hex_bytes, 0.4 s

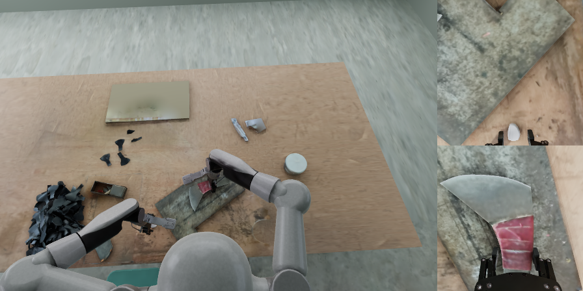R -45 1173 386, -14 99 -5, -28 1 96, 57. L -328 1189 187, 7 100 -1, -15 0 -99, 41. Camera 1216, 0 89 46, 100 0 0

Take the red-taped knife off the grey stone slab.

8047FD7D9800800800C4F8098127F97F3805804635
